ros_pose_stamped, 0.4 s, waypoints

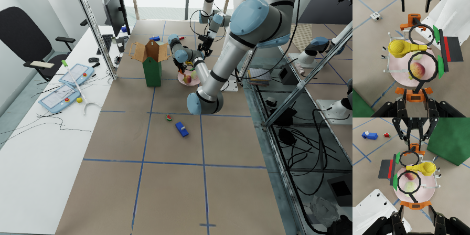R 196 -82 186, 31 27 -91, 65 -76 -1, 62. L 364 65 161, -23 -19 -96, -66 75 1, 39. Camera 388 1115 996, 1 -56 -83, -100 -3 1
right_pose: {position: {x: 0.1959, y: -0.0824, z: 0.1861}, orientation: {x: -0.917, y: -0.340, z: -0.195, w: 0.077}}
right_gripper: {position: 0.0617}
left_pose: {position: {x: 0.3644, y: 0.0655, z: 0.1610}, orientation: {x: 0.352, y: -0.924, z: 0.047, w: 0.140}}
left_gripper: {position: 0.0385}

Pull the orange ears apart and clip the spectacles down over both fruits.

right_pose: {position: {x: 0.2007, y: -0.0797, z: 0.1730}, orientation: {x: -0.917, y: -0.340, z: -0.196, w: 0.077}}
right_gripper: {position: 0.0613}
left_pose: {position: {x: 0.3644, y: 0.0655, z: 0.1612}, orientation: {x: 0.352, y: -0.924, z: 0.048, w: 0.140}}
left_gripper: {position: 0.0000}
